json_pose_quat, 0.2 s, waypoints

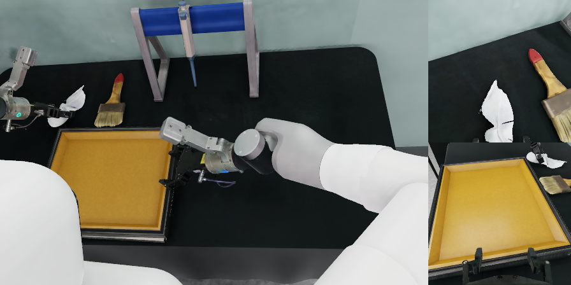R 396 43 95, 12 84 -53, 99 -14 -1, 69. L 600 419 40, 54 -18 -82, -31 -95 1, 68. Camera 11 -208 875, 50 17 -85, 9 -99 -14
{"right": {"position": [0.396, 0.043, 0.095], "rotation": [0.321, -0.661, -0.570, -0.367], "gripper": 0.069}, "left": {"position": [0.600, 0.419, 0.040], "rotation": [0.050, 0.943, -0.147, 0.294], "gripper": 0.068}}

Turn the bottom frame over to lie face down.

{"left": {"position": [0.599, 0.420, 0.054], "rotation": [0.050, 0.942, -0.147, 0.297], "gripper": 0.069}}
